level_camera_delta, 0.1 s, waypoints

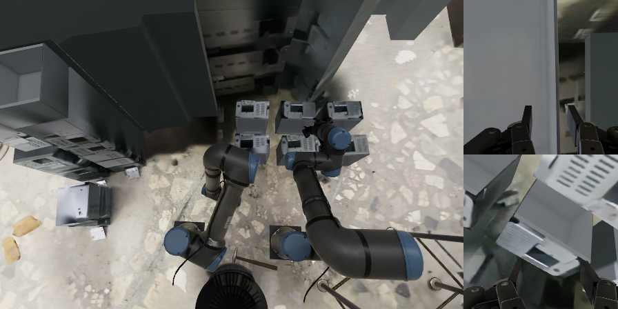R 353 1023 475, -4 82 57, -86 27 -44, 59. L -29 1212 406, 4 21 98, -100 0 4, 38. Camera 1376, -4 95 30, 100 4 0

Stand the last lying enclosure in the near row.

R500500500501501501499 L497488443501500500500
